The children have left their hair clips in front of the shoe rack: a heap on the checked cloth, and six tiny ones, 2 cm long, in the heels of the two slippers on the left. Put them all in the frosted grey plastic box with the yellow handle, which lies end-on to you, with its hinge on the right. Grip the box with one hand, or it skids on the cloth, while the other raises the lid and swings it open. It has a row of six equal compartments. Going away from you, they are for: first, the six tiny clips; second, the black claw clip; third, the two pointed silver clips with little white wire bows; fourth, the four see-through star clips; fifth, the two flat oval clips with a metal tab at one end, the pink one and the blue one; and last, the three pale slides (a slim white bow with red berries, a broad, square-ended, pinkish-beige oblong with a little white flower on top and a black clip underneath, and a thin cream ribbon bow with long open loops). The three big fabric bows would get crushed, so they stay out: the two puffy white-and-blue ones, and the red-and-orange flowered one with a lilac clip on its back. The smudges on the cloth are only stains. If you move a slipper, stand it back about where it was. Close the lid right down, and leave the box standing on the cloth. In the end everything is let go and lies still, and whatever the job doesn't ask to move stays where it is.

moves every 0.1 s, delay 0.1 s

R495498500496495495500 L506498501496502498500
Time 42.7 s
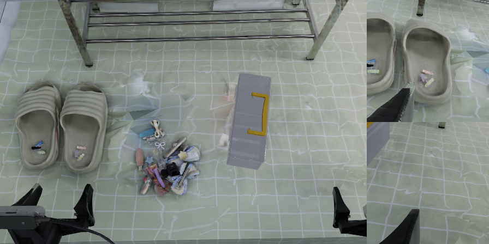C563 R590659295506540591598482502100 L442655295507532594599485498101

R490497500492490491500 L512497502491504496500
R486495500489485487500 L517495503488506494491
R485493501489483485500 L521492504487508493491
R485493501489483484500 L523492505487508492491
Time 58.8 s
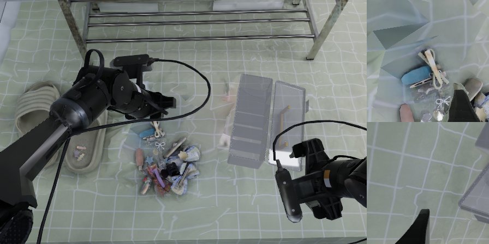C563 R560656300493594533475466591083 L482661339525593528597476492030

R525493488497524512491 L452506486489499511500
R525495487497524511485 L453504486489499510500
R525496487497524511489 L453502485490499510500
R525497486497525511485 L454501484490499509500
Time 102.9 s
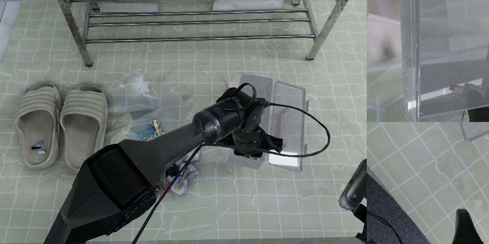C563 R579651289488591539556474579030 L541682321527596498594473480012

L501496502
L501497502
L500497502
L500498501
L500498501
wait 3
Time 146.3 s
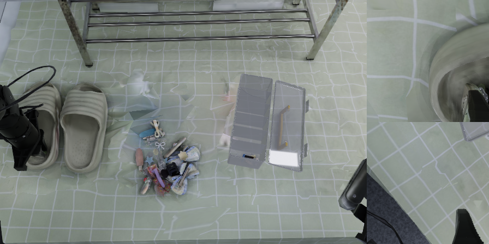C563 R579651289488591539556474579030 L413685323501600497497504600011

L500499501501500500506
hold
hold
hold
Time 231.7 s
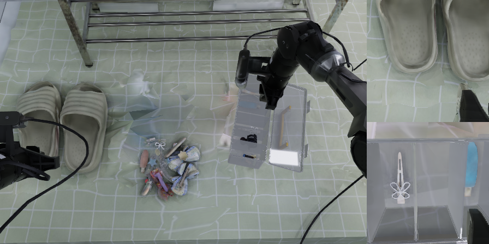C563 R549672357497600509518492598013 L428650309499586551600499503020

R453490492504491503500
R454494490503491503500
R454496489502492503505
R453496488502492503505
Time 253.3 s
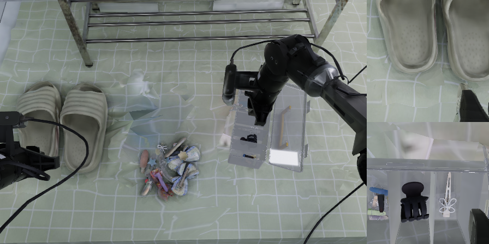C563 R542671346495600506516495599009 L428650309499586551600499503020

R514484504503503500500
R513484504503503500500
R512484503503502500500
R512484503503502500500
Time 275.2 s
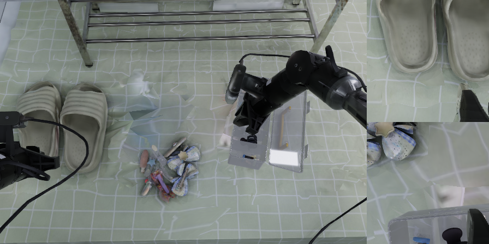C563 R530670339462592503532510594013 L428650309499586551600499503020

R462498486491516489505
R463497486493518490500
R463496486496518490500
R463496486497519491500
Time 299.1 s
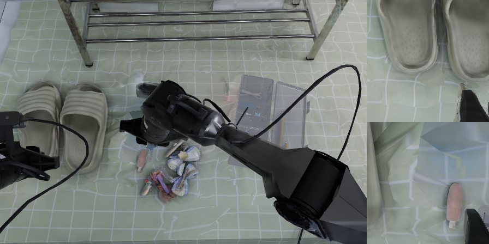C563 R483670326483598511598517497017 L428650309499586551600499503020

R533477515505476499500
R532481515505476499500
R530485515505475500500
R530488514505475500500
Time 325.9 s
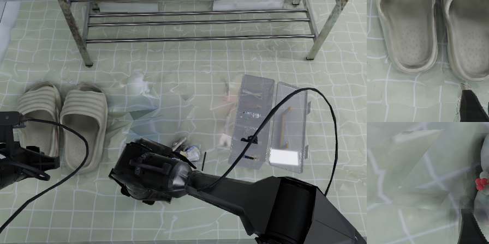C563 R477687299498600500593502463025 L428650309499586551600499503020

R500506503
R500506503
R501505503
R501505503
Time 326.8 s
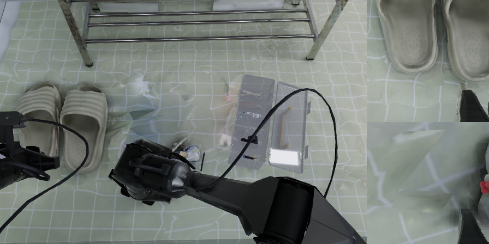C563 R477688299498600501593503463025 L428650309499586551600499503020

hold
hold
hold
R500500500500500500495
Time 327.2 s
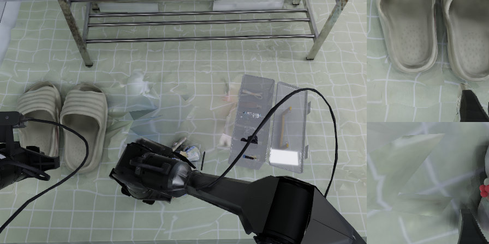C563 R477689299498600501593502463025 L428650309499586551600499503020

R500500500500500500495
R500500500500500500492
R500500499500499500492
R500500500500500500492
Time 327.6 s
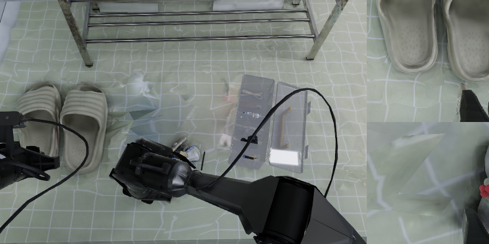C563 R477689299498600501593502463017 L428650309499586551600499503020

R500500500500500500493
R500500500499500500494
R500500500499500500495
R495499502500500501495
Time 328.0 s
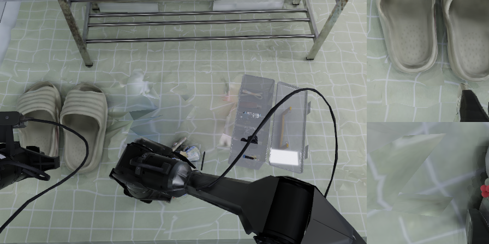C563 R477689299498600501593503463014 L428650309499586551600499503020

R490499503500500501506
R487499504500500502500
R487499504501500502500
R490499503
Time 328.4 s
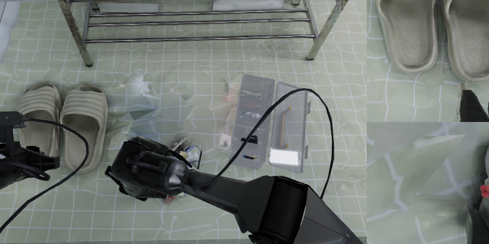C563 R474689301495600502593505463013 L428650309499586551600499503020

R494499501
R495499500500500501500
R494499500
R492499501500500502500
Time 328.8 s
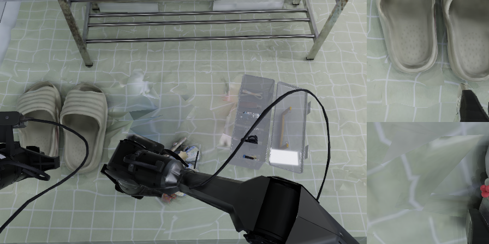C563 R472689302494600502593507463013 L428650309499586551600499503020

R491499502
R494499501
R497499500
hold
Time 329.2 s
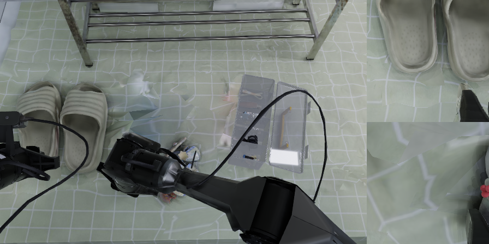C563 R469689303491600503592509463013 L428650309499586551600499503020

R501500498
R500499498
R500499498
R501499498
hold
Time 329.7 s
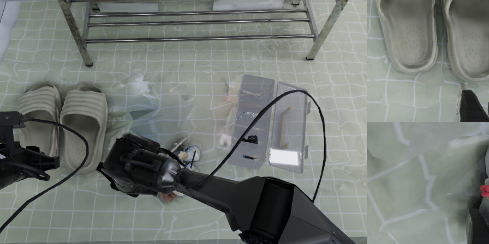C563 R469689303492600503593509463013 L428650309499586551600499503020

hold
R500491499501500502500
R500482499501500503500
R501470501503499505500
R500458503504498508500
R508458511505493507500
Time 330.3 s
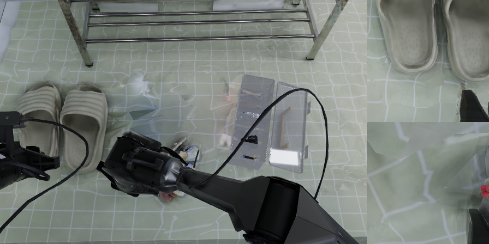C563 R470684303490599503593510464013 L428650309499586551600499503020

R516462518506489504500
R524471524506485501500
R528477527507483499500
R531481527507481498500
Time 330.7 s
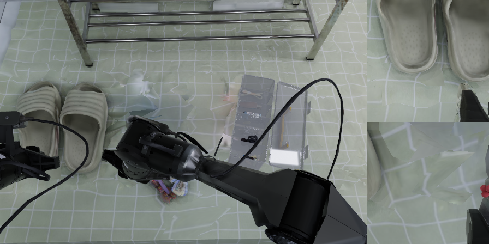C563 R475674308487599506596514475013 L428650309499586551600499503020

R531482526506480498500
R531483527506480498500
R531484528506480498500
R531488529506480497500
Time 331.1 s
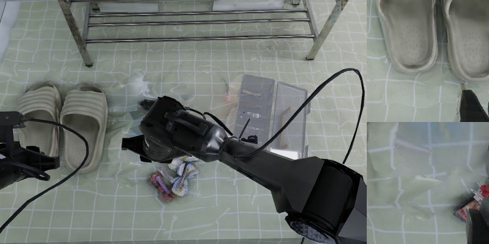C563 R486670316490599507599511497013 L428650309499586551600499503020

R530490529506479497500
R530493530505479497500
R530495530505479497500
R530495531505480497500
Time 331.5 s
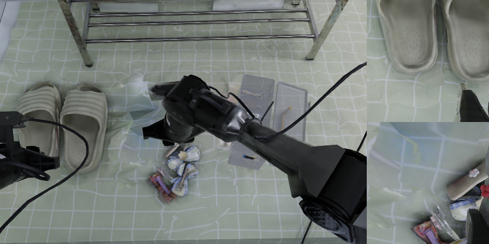C563 R497668326492599509598506520013 L428650309499586551600499503020

R530496530505480497500
R530495529505480497500
R531495528505479497500
R532495527505479497500
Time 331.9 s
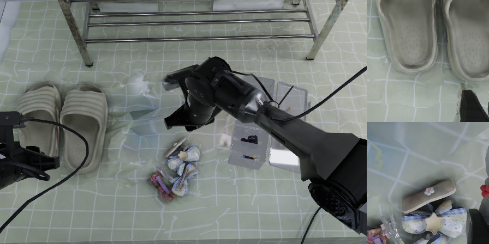C563 R507669335495599510591501541013 L428650309499586551600499503020

R533496527504479497500
R533496526504480497500
R534496525504480497500
R535496523504479497500
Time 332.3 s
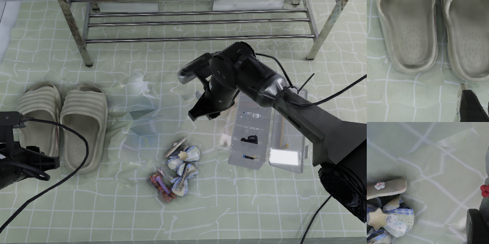C563 R519669344496599510579497561013 L428650309499586551600499503020

R536496522504479497500
R536495521504479497500
R536495521505479497500
R536496522505479497500
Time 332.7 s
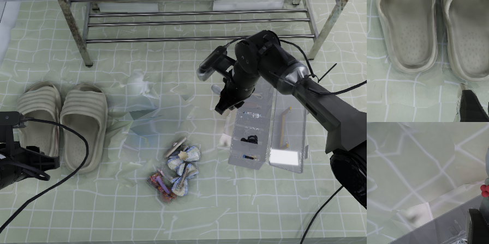C563 R531670351497599511563493577013 L428650309499586551600499503020

R536496522505479497500
R523496517504485499500
R520496516504486499500
R517497516504487499500
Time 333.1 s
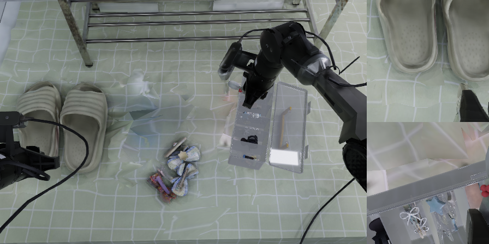C563 R542670356498599512546491588013 L428650309499586551600499503020

R517497517504487499500
R512499513503491500500
R511499511503493500500
R509499510503493500500
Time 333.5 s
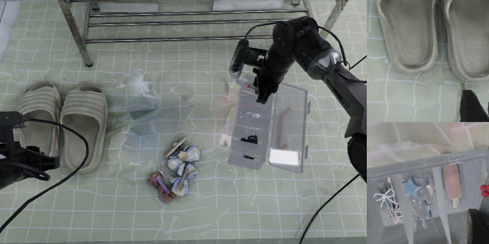C563 R548669360497599513534488593013 L428650309499586551600499503020

R508499511503494500500
R507499511503495500500
R506499510503495500500
R506499509503495500500
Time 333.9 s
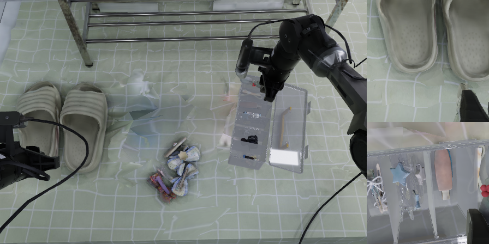C563 R551670362497599514527488595013 L428650309499586551600499503020

R506499509503495501500
R506499509503496501500
R503498508503498501500
R500498507
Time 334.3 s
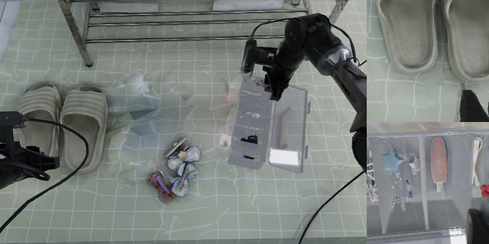C563 R553670363497599514522487597013 L428650309499586551600499503020

R498498506
R498498506
R498498506
R498498505
R498498504
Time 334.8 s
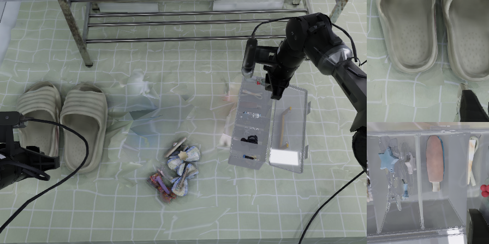C563 R554670364496599515522486597013 L428650309499586551600499503020

R499499502
hold
hold
hold
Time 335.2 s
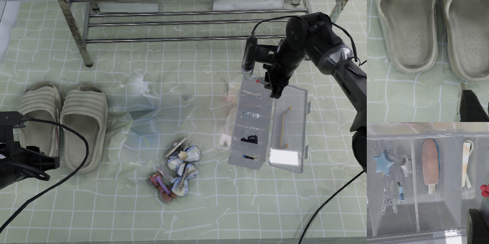C563 R553670365496599516522485596013 L428650309499586551600499503020

hold
R502507501498500499500
R504513502496500499500
R504517502495500499500
R505519501494500498500
R503514499496500499500
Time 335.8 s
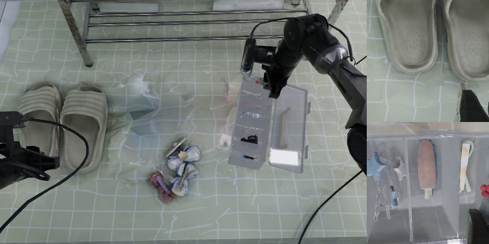C563 R554674367496599515522487597013 L428650309499586551600499503020

R502509498497500499500
R502504497
R501503496
R501502497498500499514
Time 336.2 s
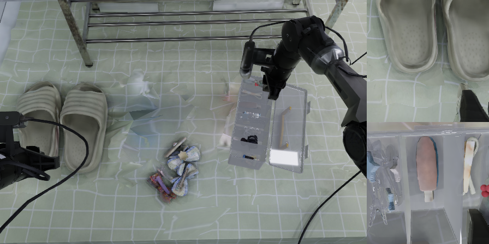C563 R554676367497599513522488597013 L428650309499586551600499503020

R501501496498500499506
R502501496
R502501497
R501501497
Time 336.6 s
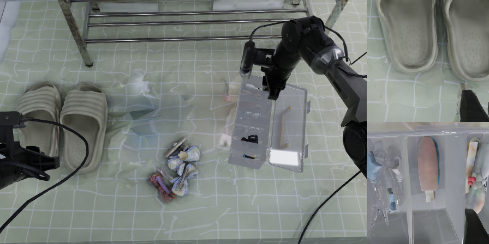C563 R554676367497599512522489597020 L428650309499586551600499503020

R501501498
R501501498
R499488496501500500500
R498475495503501501500
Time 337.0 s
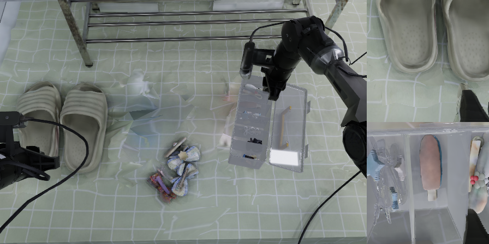C563 R554677366497599511522489597020 L428650309499586551600499503020

R485476489502504502500
R474480485501507503500
R464489481499509503500
R460494478498509502500
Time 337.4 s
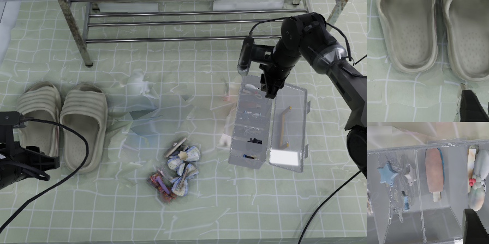C563 R550671364496599514528488595020 L428650309499586551600499503020

R461495477498510502500
R463494477498510502500
R465494476498511502500
R466494475499511502500
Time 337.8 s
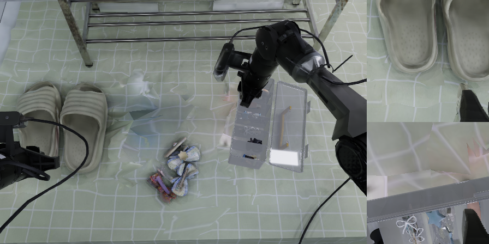C563 R537671357495599511538491592020 L428650309499586551600499503020

R466494474499511502504
R466494474499510502500
R467494473499510503500
R468494473499510503500
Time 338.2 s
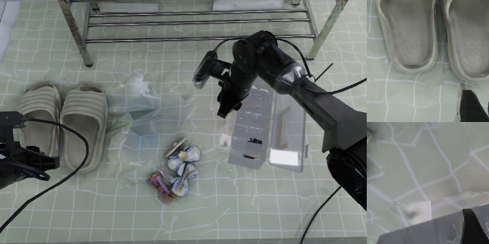C563 R526670349495599509548494587023 L428650309499586551600499503020

R469494472499511502500
R469493471499511503500
R470493470499511502500
R471493469499510502500
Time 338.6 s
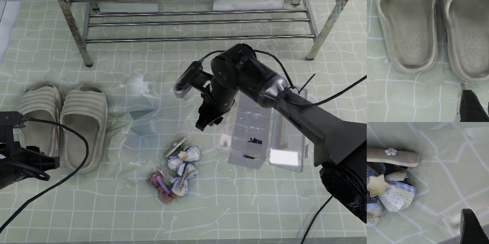C563 R516670339494600507558498581023 L428650309499586551600499503020

R472494469499510502500
R474494468499511502500
R475494467499511502505
R476494466499511503505
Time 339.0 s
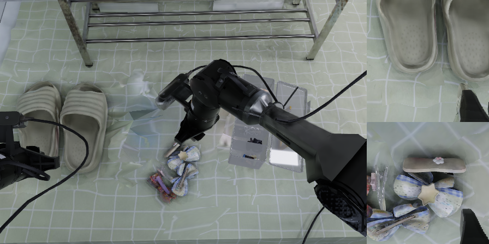C563 R507669329494600505567500574024 L428650309499586551600499503020

R476494465499511503500
R476495465499511503500
R475498467499510502500
R475502468499509502500
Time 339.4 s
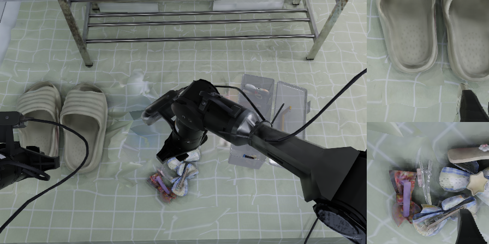C563 R499669317494600503576502565027 L428650309499586551600499503020

R477507472499507501500
R480511477499505500500
R483514482499503499500
R488511490
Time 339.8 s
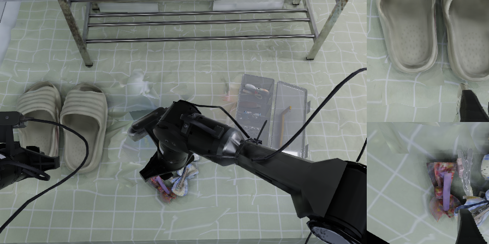C563 R493671308495600501580503560027 L428650309499586551600499503020

R489509494
R489507496502500500500
R489507496
R490507496501500500500
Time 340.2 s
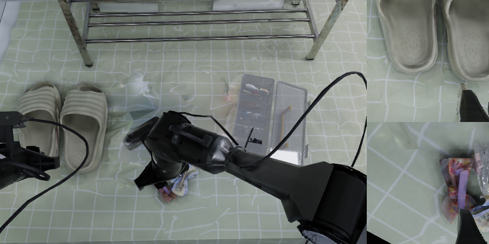C563 R491674305498600500581502559027 L428650309499586551600499503020

R491506497
R491506497
R491505496
R491505497501500501500
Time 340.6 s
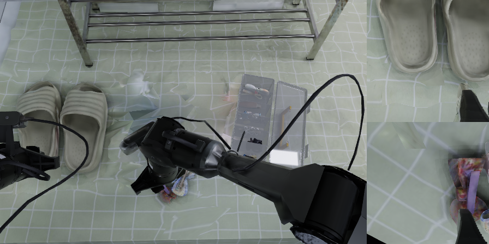C563 R490677303499600499581501558027 L428650309499586551600499503020

R492503498
R494501500
R495500501
R495499501
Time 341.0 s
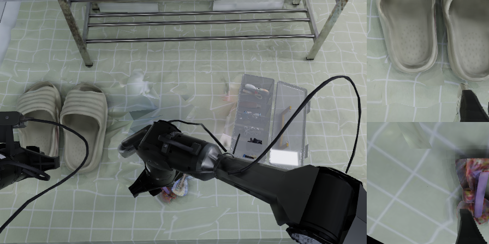C563 R489678302499600499581501558027 L428650309499586551600499503020

R495499501
R496499501
R496499500
R497500500
hold
